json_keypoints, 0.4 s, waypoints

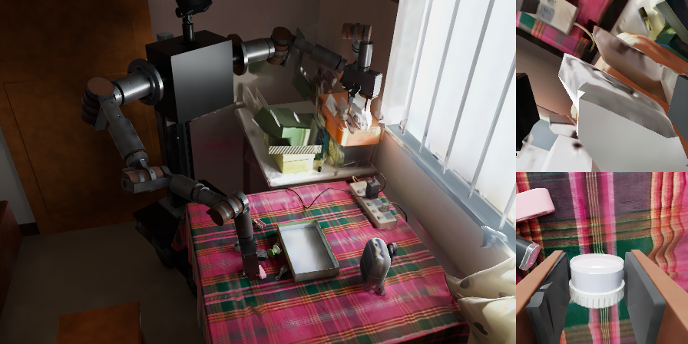R 677 -320 84, 8 8 -99, 84 -54 3, 29. L 478 427 344, 0 2 -100, -100 -3 0, 72. Camera 1400 -949 1117, -61 55 -56, 67 74 0
{"right": {"points": [667.3, -328.8, 203.0, 656.6, -306.5, 83.1, 697.6, -332.9, 84.5]}, "left": {"points": [477.6, 424.6, 463.7, 431.8, 425.9, 343.7, 523.5, 428.5, 343.8]}}

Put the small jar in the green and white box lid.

{"right": {"points": [650.4, -192.2, 188.2, 659.7, -161.5, 70.5, 696.8, -184.0, 75.7]}, "left": {"points": [477.6, 424.6, 463.7, 431.9, 425.9, 343.7, 523.6, 428.5, 343.8]}}
